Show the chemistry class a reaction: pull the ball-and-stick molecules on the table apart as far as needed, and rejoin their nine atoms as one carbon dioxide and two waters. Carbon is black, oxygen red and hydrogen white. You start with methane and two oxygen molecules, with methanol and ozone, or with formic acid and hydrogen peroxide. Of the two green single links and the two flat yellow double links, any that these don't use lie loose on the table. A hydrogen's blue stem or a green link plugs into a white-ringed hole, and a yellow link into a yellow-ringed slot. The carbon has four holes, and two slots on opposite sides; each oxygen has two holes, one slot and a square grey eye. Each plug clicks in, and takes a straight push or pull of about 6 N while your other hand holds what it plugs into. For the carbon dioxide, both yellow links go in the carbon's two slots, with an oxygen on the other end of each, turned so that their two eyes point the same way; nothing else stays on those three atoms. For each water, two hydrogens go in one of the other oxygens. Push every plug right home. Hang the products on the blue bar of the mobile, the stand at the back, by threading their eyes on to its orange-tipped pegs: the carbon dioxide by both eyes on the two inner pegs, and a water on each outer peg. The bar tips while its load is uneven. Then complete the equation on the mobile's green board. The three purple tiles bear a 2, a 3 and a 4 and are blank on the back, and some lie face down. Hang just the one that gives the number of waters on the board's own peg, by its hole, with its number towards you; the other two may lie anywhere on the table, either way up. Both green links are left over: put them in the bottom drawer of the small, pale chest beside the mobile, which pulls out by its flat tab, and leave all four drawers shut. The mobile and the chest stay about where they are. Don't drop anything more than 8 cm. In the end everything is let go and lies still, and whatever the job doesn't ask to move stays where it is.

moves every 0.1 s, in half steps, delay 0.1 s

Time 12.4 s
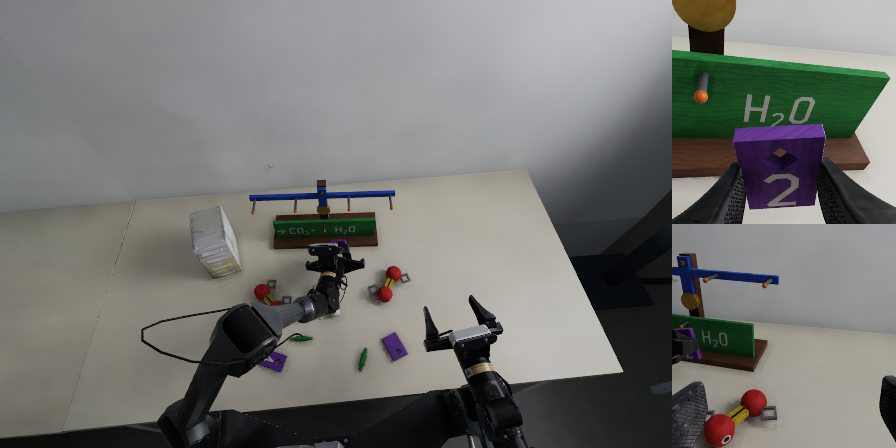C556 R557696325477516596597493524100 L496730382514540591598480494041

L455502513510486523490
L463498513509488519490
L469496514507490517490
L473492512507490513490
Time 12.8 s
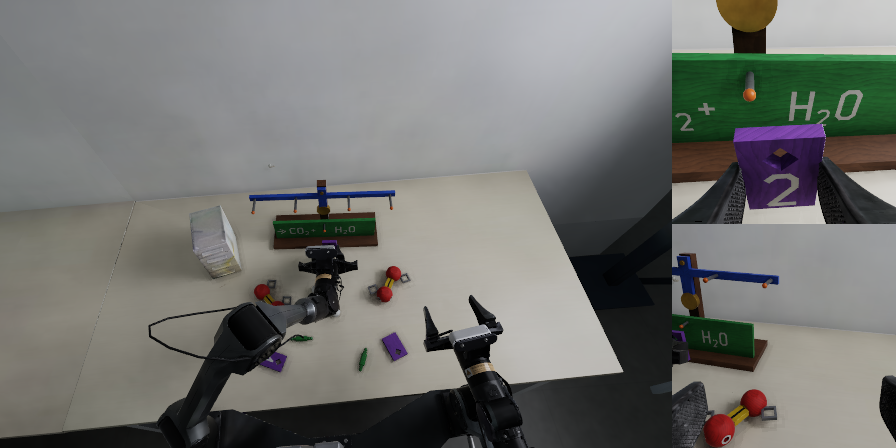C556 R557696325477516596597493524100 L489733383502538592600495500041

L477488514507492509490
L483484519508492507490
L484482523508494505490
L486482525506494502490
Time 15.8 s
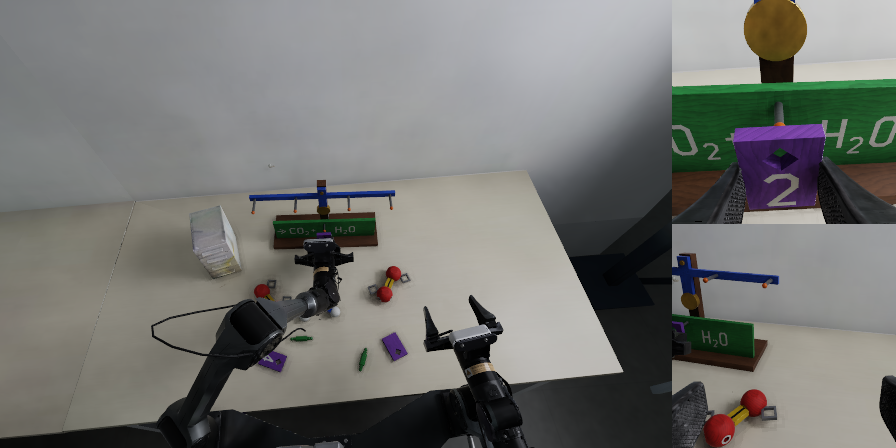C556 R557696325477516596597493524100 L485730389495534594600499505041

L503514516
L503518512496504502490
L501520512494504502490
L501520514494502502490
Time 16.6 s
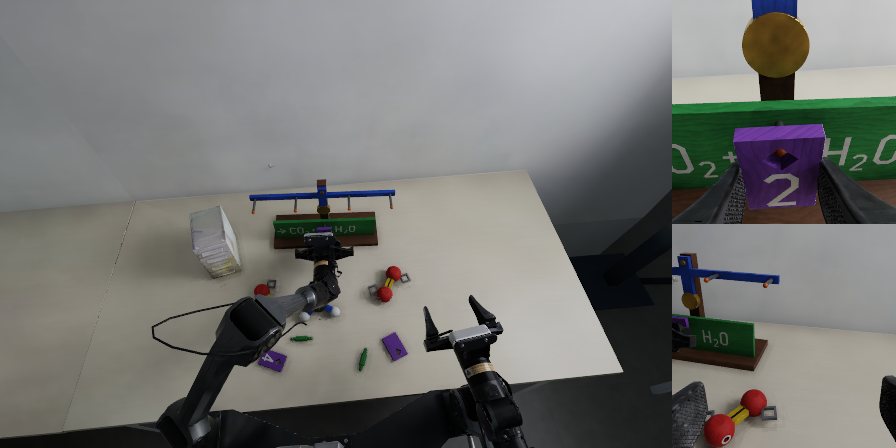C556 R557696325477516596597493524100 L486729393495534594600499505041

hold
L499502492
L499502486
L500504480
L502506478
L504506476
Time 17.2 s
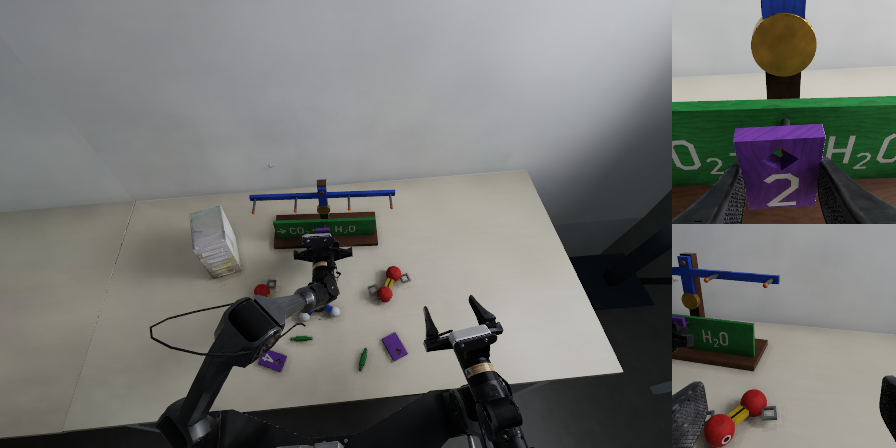C556 R557696325477516596597493524100 L485729391495534594600499506041

L506504476
L506504480
L503504486
L503504492
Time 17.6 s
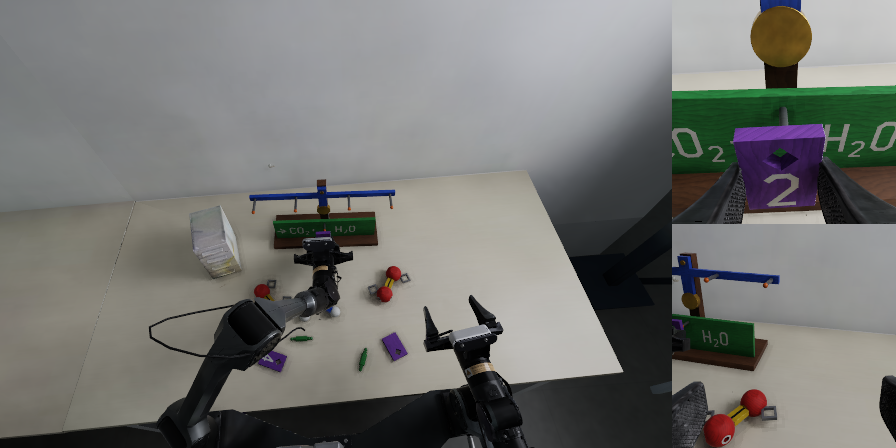C556 R557696325477516596597493524100 L485729389495534594600499506041

L502504494
L502502496
L502502496
L502502496
L502502496
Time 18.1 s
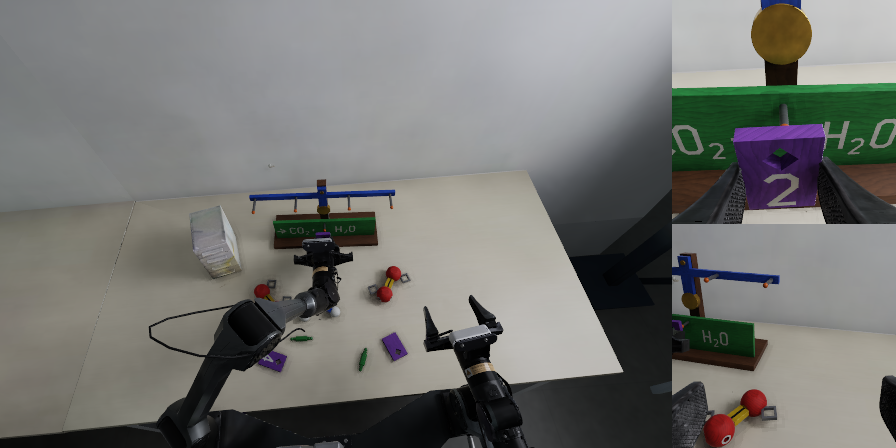C556 R557696325477516596597493524100 L485729389495534594600499506041

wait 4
L502508502498500502490
L502516504498502502490
L504520504496502502490
L503520510
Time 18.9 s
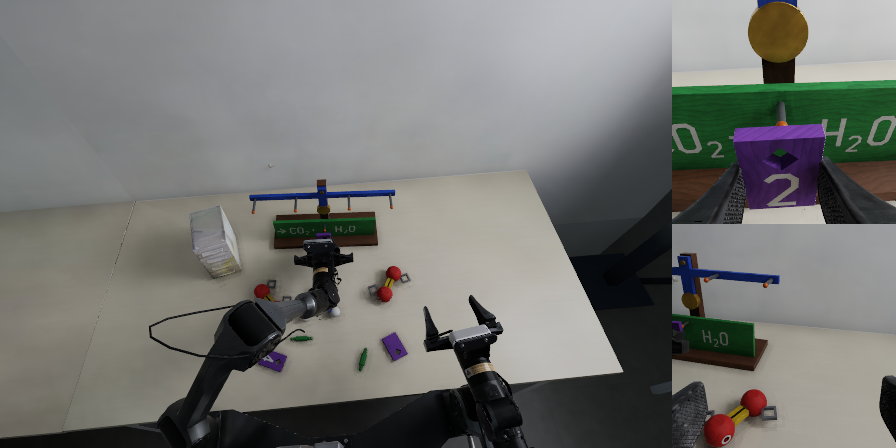C556 R557696325477516596597493524100 L485730388495534594600499505041

L505518514
L505514516
L500514520
L499514516
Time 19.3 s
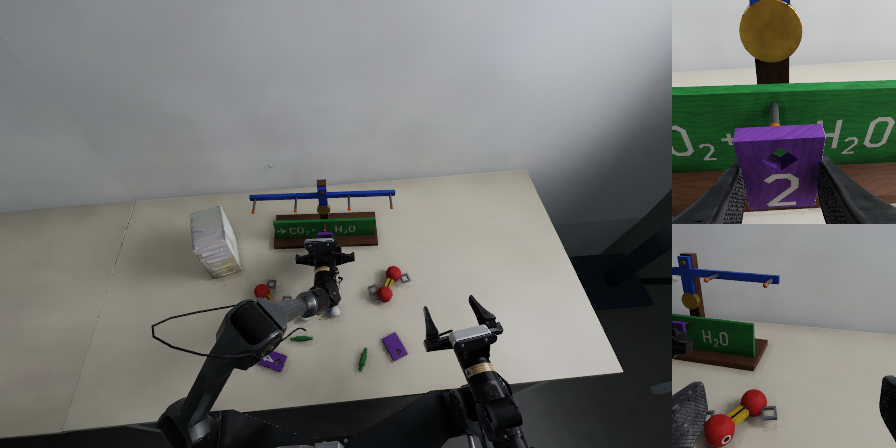C556 R557696325477516596597493524100 L486730390496534594600499505041

L497516510
L498516506
L498516504
L498516504
L500516504
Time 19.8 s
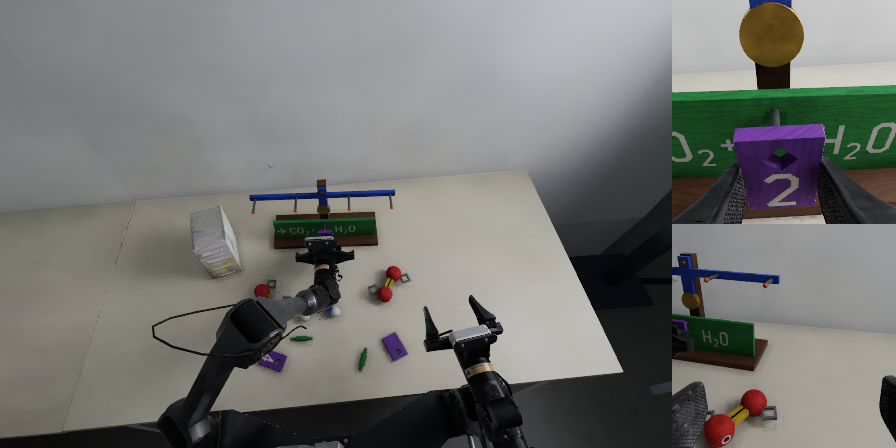C556 R557696325477516596597493524100 L486730391496534594600499505041

L498512504
L500506502
hold
hold
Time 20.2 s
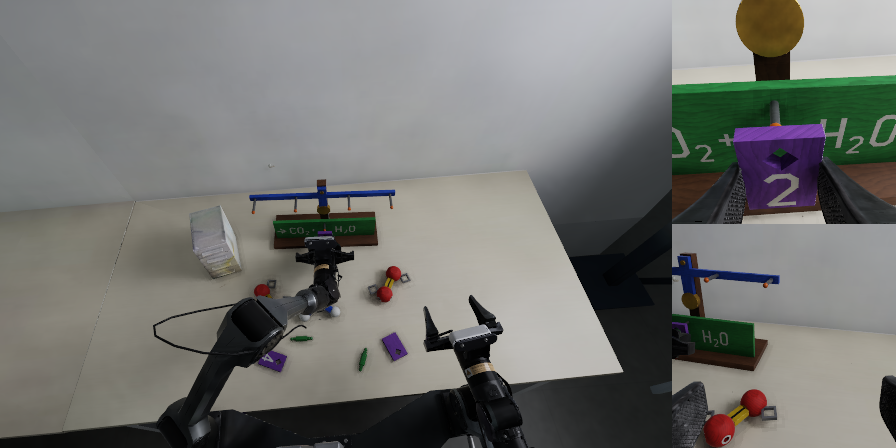C556 R557696325477516596597493524100 L486732391496535593600500504041

hold
hold
L498502506
L495502512
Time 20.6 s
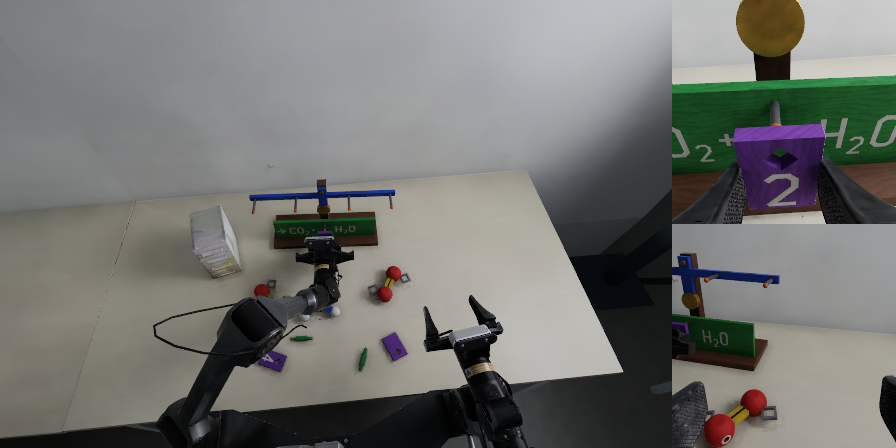C556 R557696325477516596597493524100 L486732391496536593600499504041

L495502510
L497500512
L501498514
L503498516
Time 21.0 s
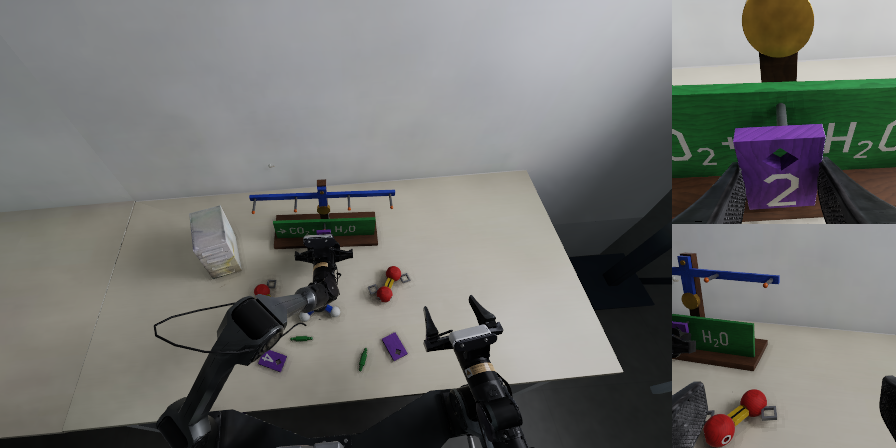C556 R557696325477516596597493524100 L485732393496536593600499505041

L501498516
L501498516
L501498516
L501498514
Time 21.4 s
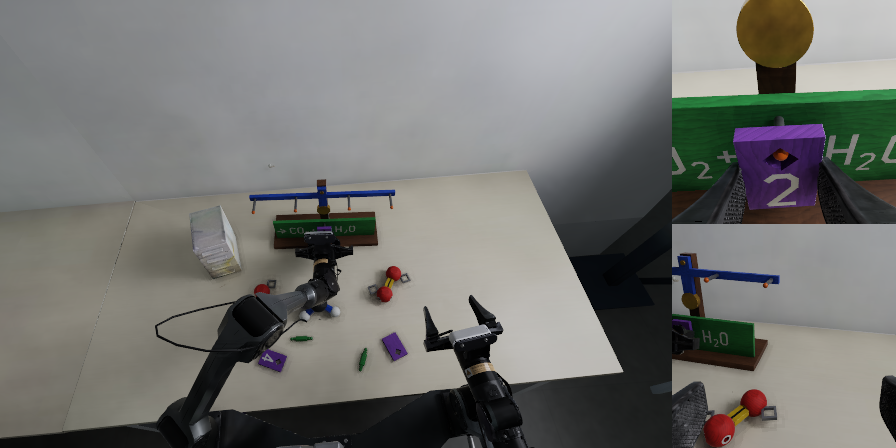C556 R557696325477516596597493524100 L486732396496536593600499504041

L499500514
L499500514
L499500514
L499506510
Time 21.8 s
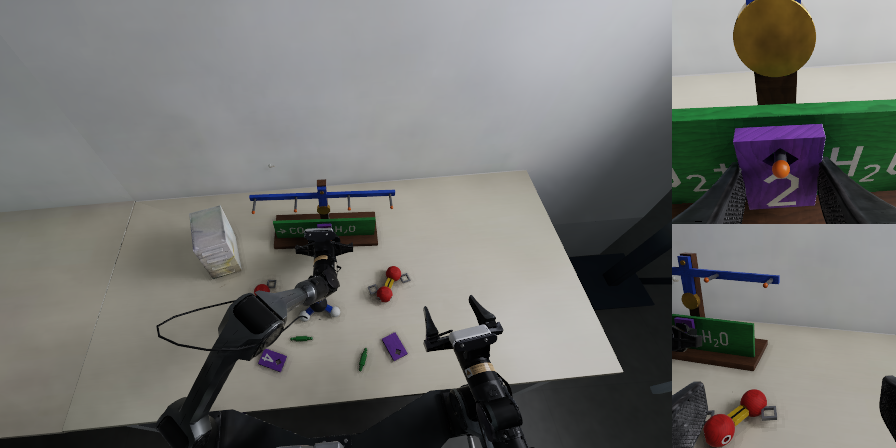C556 R557696325477516596597493524100 L486732398496536593600499504041

L499510508
L500508504
L502504502
hold
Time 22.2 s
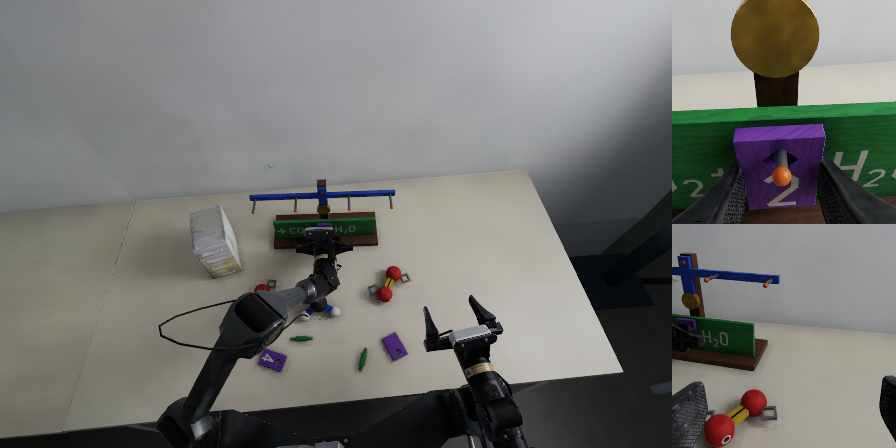C556 R557696325477516596597493524100 L486733399496536593600499505041

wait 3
L500502500500500502516
L500502500500500500516
R496494504498498500464 L501498484500500500513
R491490509496496500464 L502492468
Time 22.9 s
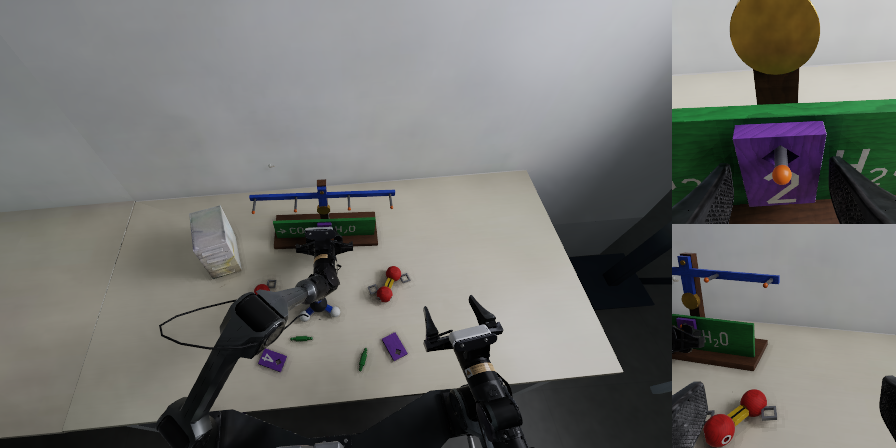C556 R557696325477517596597493524093 L485734399496536593600500505055

R476480524492492501479 L502468450
R463464537490488501500 L505438440
R469462532496490502500 L503438456
R465468533496488502500 L500426476504496498513
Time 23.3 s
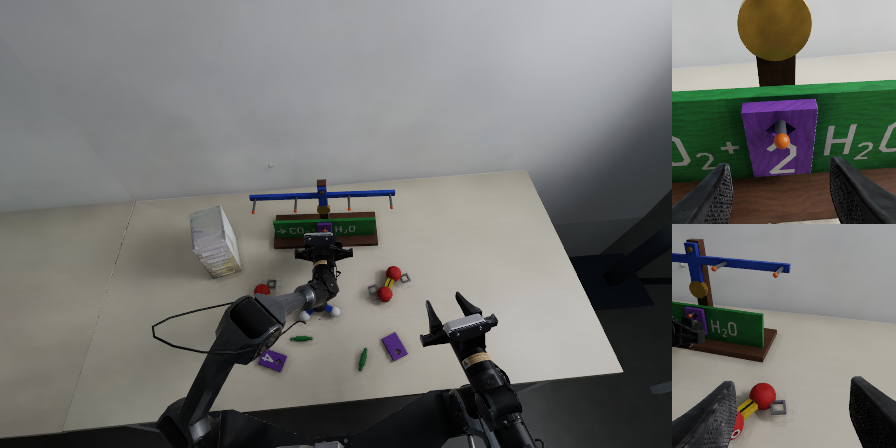C556 R554695328473524593596494529065 L486731392497537593600500504055

R457476537494486502500 L497418488504496502513
R449478542492484501500 L493408491502496502507
R438482547492482503500 L487404489
R430490551490480505500 L483402489498500498500
